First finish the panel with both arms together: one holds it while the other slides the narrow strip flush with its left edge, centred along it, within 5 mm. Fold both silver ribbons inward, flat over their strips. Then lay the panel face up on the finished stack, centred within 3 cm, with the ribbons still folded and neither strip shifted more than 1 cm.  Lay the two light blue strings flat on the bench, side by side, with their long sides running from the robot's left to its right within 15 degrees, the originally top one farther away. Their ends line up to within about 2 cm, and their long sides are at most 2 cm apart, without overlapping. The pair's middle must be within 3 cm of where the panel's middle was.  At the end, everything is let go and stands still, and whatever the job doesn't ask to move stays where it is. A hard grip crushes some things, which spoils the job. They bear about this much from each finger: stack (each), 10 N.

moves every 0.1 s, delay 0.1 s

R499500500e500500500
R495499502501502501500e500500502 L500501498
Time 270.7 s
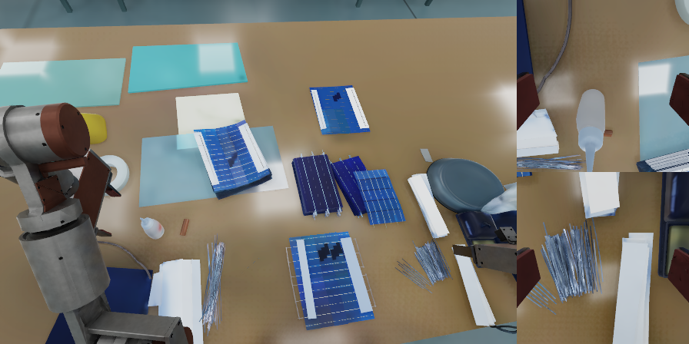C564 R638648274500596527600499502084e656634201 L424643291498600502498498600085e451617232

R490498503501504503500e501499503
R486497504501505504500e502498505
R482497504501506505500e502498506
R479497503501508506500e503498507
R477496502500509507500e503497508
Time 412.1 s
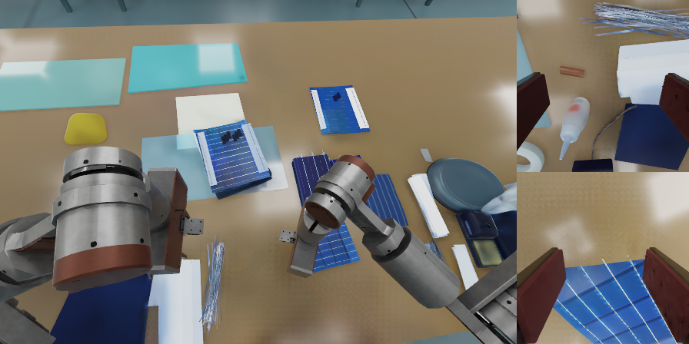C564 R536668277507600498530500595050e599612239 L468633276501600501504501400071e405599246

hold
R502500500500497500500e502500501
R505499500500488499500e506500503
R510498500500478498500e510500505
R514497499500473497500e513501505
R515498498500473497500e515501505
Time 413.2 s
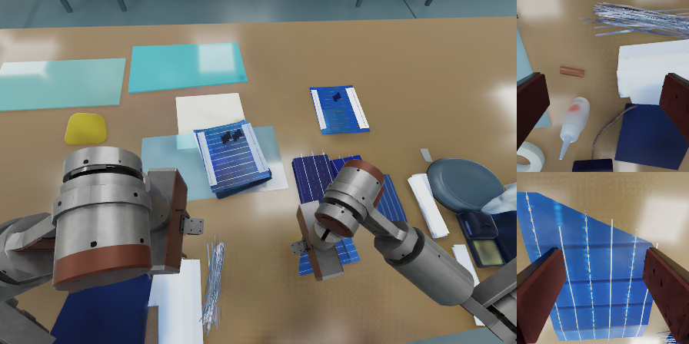C564 R543667276512599503478500598050e606612242 L468633276501600501504501400071e405599246

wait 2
R500501499
R501502499
R501502499
R500502499
R500503499
R501503499
hold
R500502500
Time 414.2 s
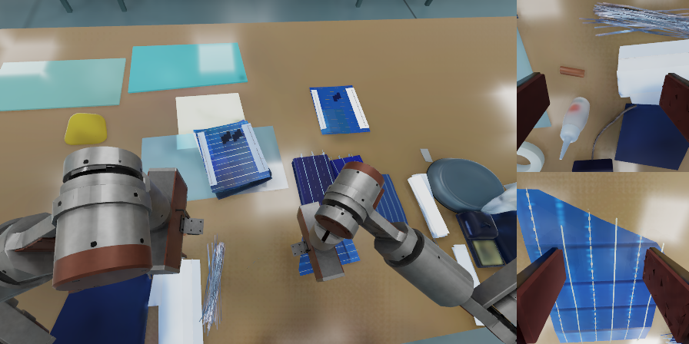C564 R544668276512599502478500598050e606613242 L468633276501600501504501400071e405599246

R500502500
R500502499
R500503499
R500503499
R500502499
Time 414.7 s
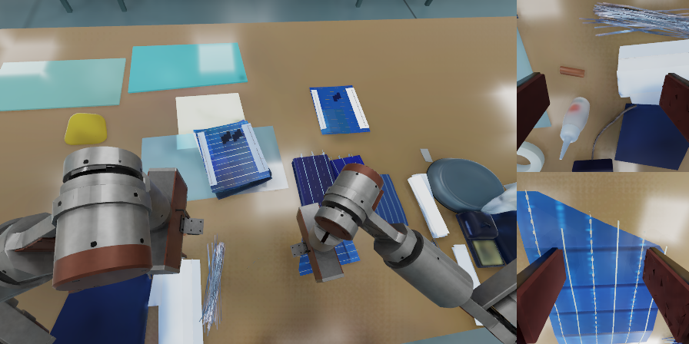C564 R544668276512599502478500597050e606613241 L468633276501600501504501400071e405599246

hold
R500501500
R500502500
R500502499
R500502500
R501502500
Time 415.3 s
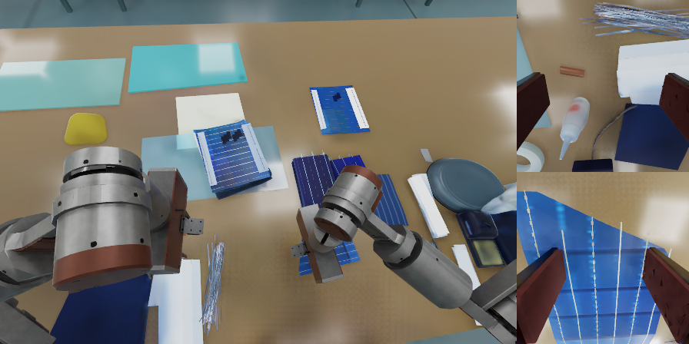C564 R544669275512599502478500597050e606614241 L468633276501600501504501400071e405599246

R500502500
R500502500
R500502500
R500502500
R500502500
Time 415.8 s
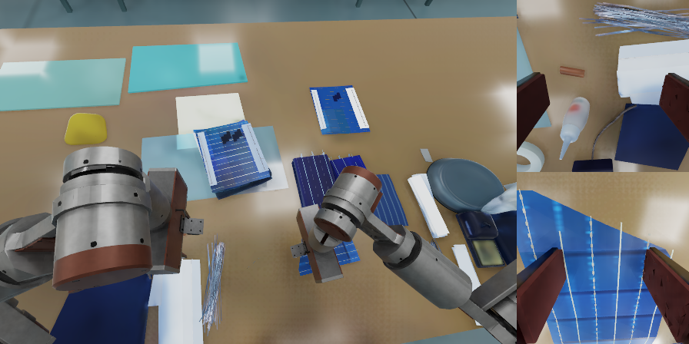C564 R544670275512599502478500598050e607614241 L468633276501600501504501400071e405599246

R500503500
R500503500
R500500500
R500500500
R500500500
R500499500
R500498499
R500499499
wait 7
R501501500
hold
hold
hold
R500501501
hold
R496500501500501501500
R491500501500503502500
R489501502499503503500
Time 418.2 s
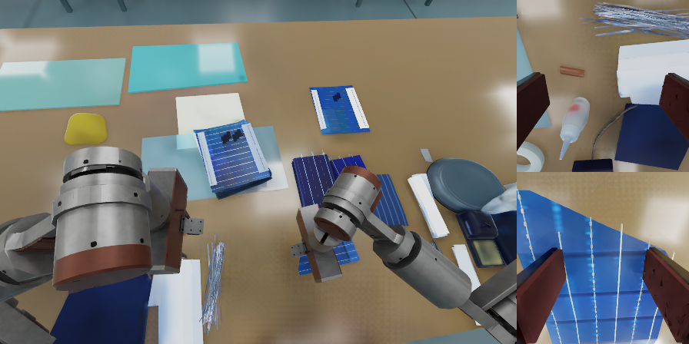C564 R543671276511599502480500598050e606614241 L468633276501600501504501400071e405599246

R489501502499503503500
R489501502500503502500
R489500502500503502500
R489500502500503503500
R489501502500503503500
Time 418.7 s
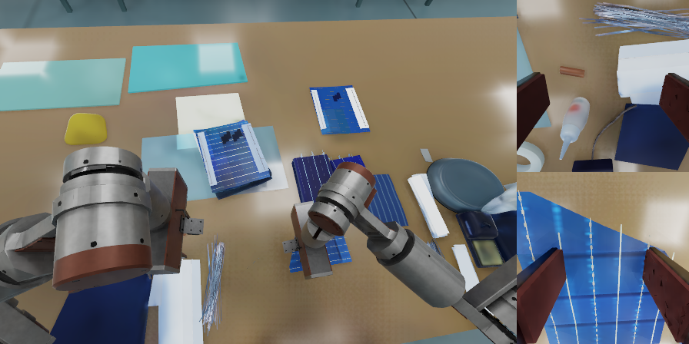C564 R538671277506600501486500599050e603613240 L468633276501600501504501400071e405599246

R489501502500503502500
R489500502500503502500
R489500502499503503500
R489500503499503503500
R489500503500503502500
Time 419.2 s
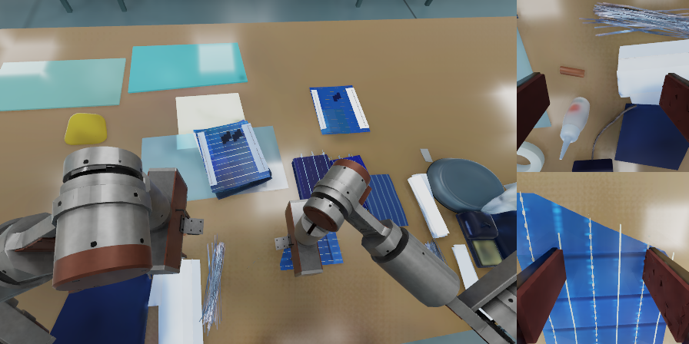C564 R532671278502600500491500600050e600612240 L468633276501600501504501400071e405599246

R489500502500503502500
R489500502500503503500
R490499502500503503500
R494500501
R494500501500501501500
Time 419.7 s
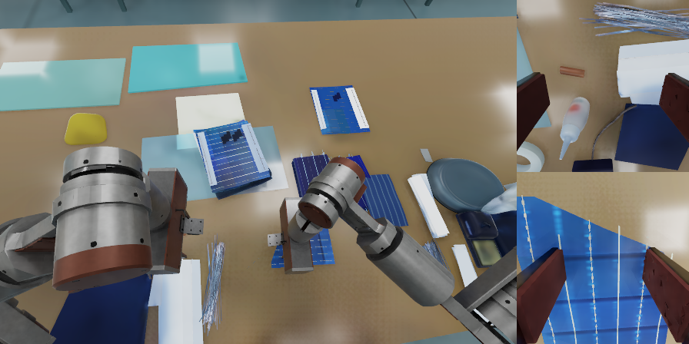C564 R527671279498600500496500600050e598611239 L468633276501600501504501400071e405599246

R492500502500502502500
R493500502e500497503
R497500501e502498504
hold
R500494500
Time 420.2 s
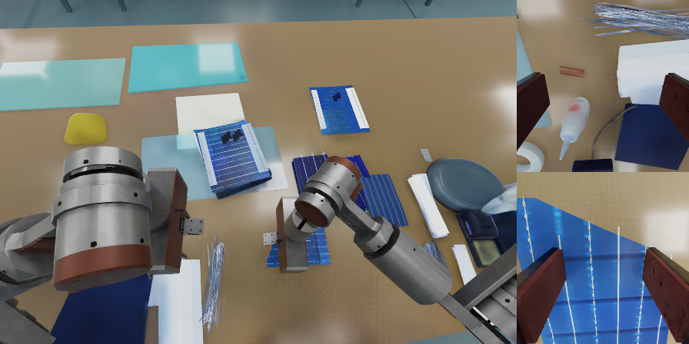C564 R525671279496600500498500600050e597610240 L468633276501600501504501400071e405599246

R500488500
R500485500
R500484500
R500490500
R500498501
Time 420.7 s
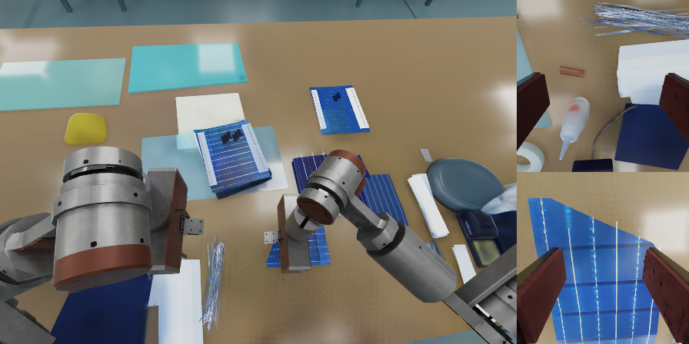C564 R525665279497600500498500600050e597609241 L468633276501600501504501400071e405599246

R500502500
hold
R500500500
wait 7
R502501501500499500500e502501500
R507501504501496500500e506502501
R514500508501491501500e512504502
R520500511502488501500e518505503
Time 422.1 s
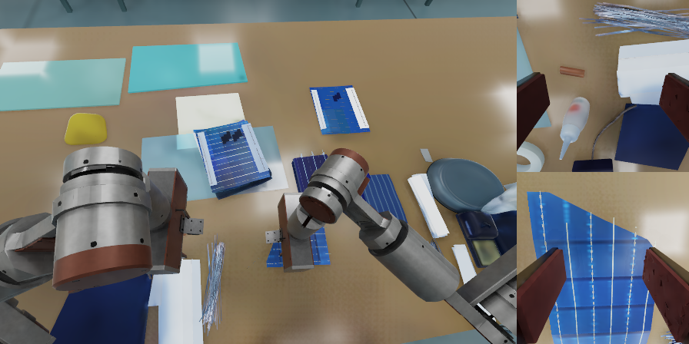C564 R527665281496600500490499600050e600609242 L468633276501600501504501400071e405599246

R526501514502485501500e523506504
R530501515503482501500e526507503
R534501516503481500500e529507503
R536500516504481500500e530506502
R537499515504481500500e532507501
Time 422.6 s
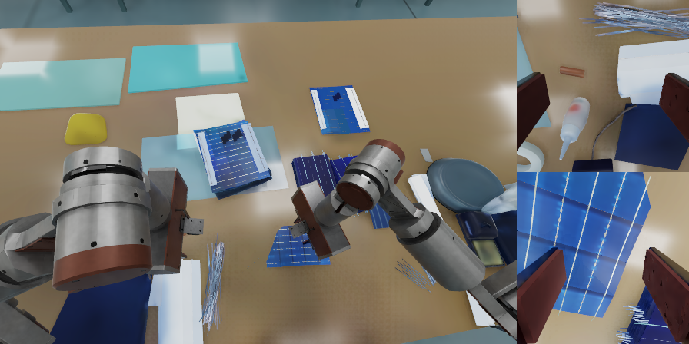C564 R542665289493600504457493590050e612613244 L468633276501600501504501400071e405599246

R537499513504481499500e531506500
R535499511504482499500e529505499
R532499510504484499500e526504498
R527499507503486499500e522503498
R520499505502490499500e516502499
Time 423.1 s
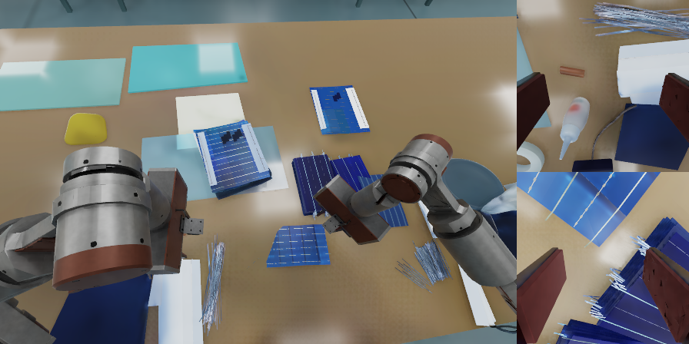C564 R558664295493599508431489572050e625615244 L468633276501600501504501400071e405599246

R512500503501495499500e509501499
R504500501e503500500
hold
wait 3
R502500501500499500500e502500500
R508501502501495499500e507501499
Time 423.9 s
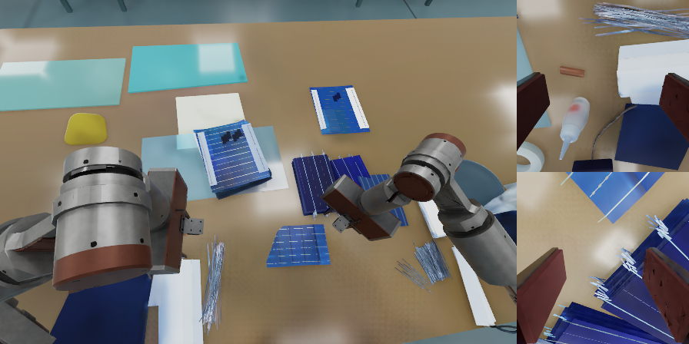C564 R562664296493599509426489566050e631616244 L468633276501600501504501400071e405599246

R516502504502491499500e513503497
R524503506503488499500e520504495
R530503506504485498500e525504494
R535503506504482496500e527503493
R538503506504480496500e529503492
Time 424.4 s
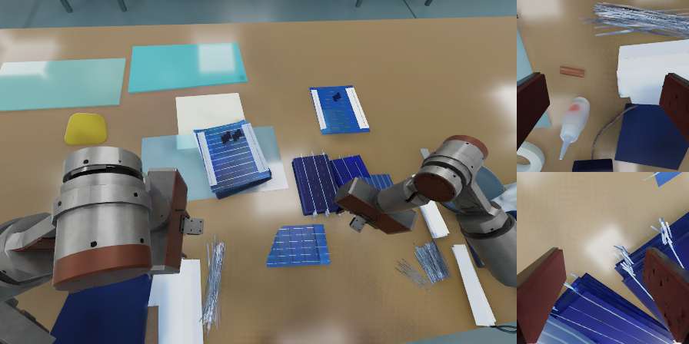C564 R575665299494599513411489544050e640617242 L468633276501600501504501400071e405599246

R540502506505479496500e531503490
R541502505505479495500e532502489
R540502503504480494500e530501489
R537500502504482494500e528500490
R533500501504484495500e525500490
